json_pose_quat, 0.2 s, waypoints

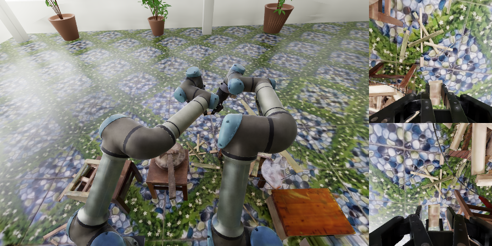R 727 -191 397, -4 38 -92, -99 -11 0, 50. L 721 -145 389, 3 -27 -96, 99 11 0, 25. Camera -84 -8 1150, 69 0 -73, -3 -100 -3
{"right": {"position": [0.727, -0.191, 0.397], "rotation": [0.130, -0.731, 0.653, 0.146], "gripper": 0.050}, "left": {"position": [0.721, -0.145, 0.389], "rotation": [0.102, 0.660, 0.739, -0.091], "gripper": 0.025}}

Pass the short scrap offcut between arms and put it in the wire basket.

{"right": {"position": [0.725, -0.182, 0.376], "rotation": [0.131, -0.731, 0.653, 0.148], "gripper": 0.046}, "left": {"gripper": 0.000}}
